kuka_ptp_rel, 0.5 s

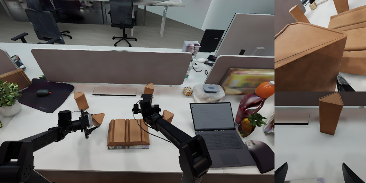R joints 28 102 73 -6 22 16, 480 -128 167, 83 2 -55, 1 -100 -2, 87. L joints 0 91 44 12 55 60, 380 170 133, 47 -81 -35, -85 -31 -42, 57. Camera -72 -56 878, 69 -2 -72, 1 -100 3

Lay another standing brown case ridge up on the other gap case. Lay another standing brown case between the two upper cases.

R: PTP_REL {A1 -5.88, A2 6.75, A3 7.88, A4 1.32, A5 -5.93, A6 -4.98}
R: GRIP(87.5)
L: PTP_REL {A1 -5.60, A2 0.43, A3 7.14, A4 -13.82, A5 -4.59, A6 15.74}
L: GRIP(39.3)
